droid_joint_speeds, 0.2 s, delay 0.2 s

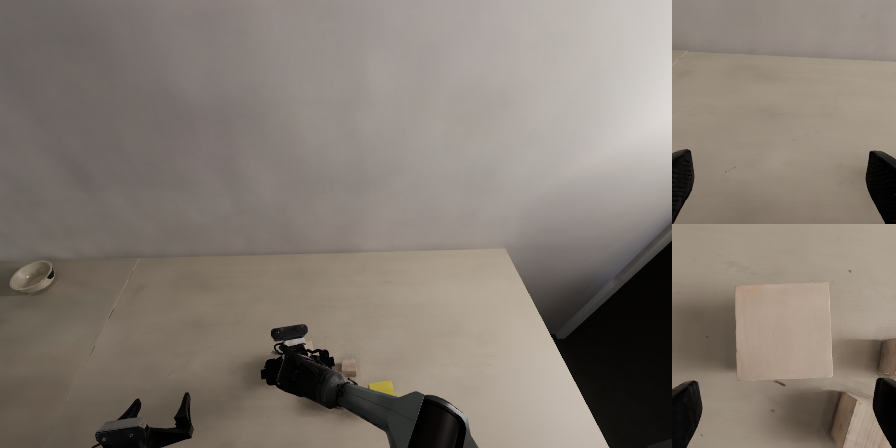R joints 63 108 -80 -24 52 63, 271 33 142, 41 8 -91, 17 -99 -1, 100. L joints 1 2 1 6 21 -5, 175 322 182, 95 11 -31, 11 -99 0, 100. Camera -42 -63 950, 70 0 -71, -1 -100 -1

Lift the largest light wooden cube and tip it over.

[-0.11, 0.30, -0.02, -0.07, -0.26, -0.01, 0.00, 0.00, 0.00, 0.00, 0.00, 0.00, 0.00, 0.00]
